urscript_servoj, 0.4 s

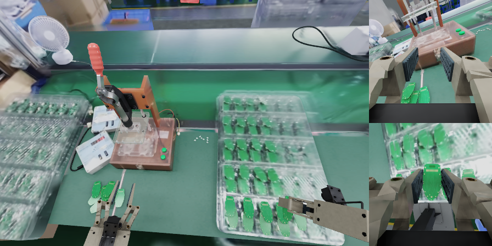R joints 151 -89 53 101 44 -121 -106, 426 -267 107, 29 23 -93, -17 -94 -29, 26. L joints -63 -120 157 -98 97 64 -36, 443 146 106, 95 5 -30, -5 -94 -34, 33. Camera 362 -42 561, 54 8 -84, 6 -100 -5
servoj([2.6338, -1.5558, 0.9185, 1.7613, 0.7743, -2.1080, -1.8587]) # right
rq_move(169) # right
servoj([-1.1029, -2.1002, 2.7386, -1.7052, 1.6968, 1.1178, -0.6359]) # left
rq_move(142) # left

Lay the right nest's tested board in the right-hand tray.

servoj([2.7483, -1.4807, 0.8743, 1.4847, 0.9415, -2.2535, -2.1026]) # right
rq_move(215) # right
servoj([-1.3540, -2.1470, 2.7335, -1.9335, 1.3002, 1.6518, -0.5295]) # left
